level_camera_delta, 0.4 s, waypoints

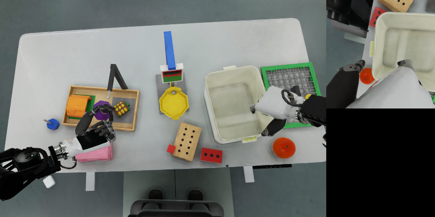R 254 737 179, -9 98 -18, -27 15 95, 60, tips 42 85 228, 50 164 224, 11 109 168, -6 123 161, -22 138 155. L -223 756 229, 39 -3 92, 86 38 -36, 27, tips -33 98 227, -44 144 229, -16 105 170, 1 120 164, 17 134 159. Camera 869, -5 96 29, 100 5 0

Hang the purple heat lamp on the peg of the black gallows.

R500500500500500500499t500500500i500500500l500500500 L512498504489484471486t500500500i500500500m500500500
